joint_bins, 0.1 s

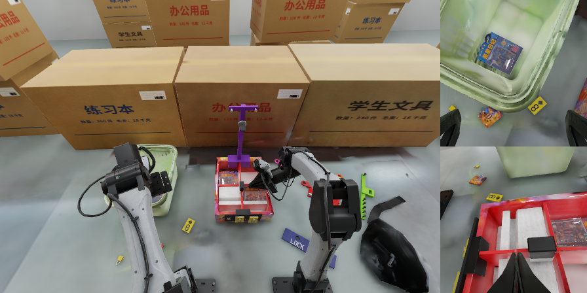R joints 1 109 83 -73 -60 -90, 324 -51 160, -9 87 -49, 99 1 -16, 2. L joints 24 73 88 -78 1 2, 248 312 273, 42 17 -89, 39 -92 0, 97. Camera -71 69 822, 68 1 -73, -1 -100 -2

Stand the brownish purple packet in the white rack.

129 129 130 120 130 131 38 128 128 128 128 128 128 255
